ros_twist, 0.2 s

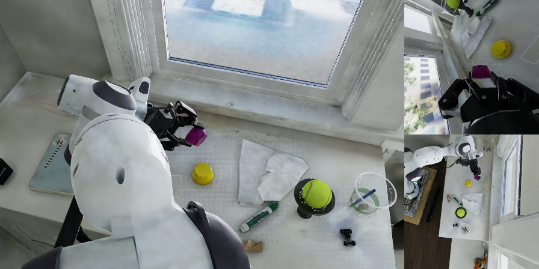R 577 243 75, 47 -63 -62, -58 31 -75, 58. Camera 124 8 761, 54 25 -80, 44 -90 1

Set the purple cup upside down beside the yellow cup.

twist: {linear: {x: -0.031, y: 0.016, z: -0.011}, angular: {x: -0.30, y: 0.54, z: 0.29}}
gripper: {position: 0.018}
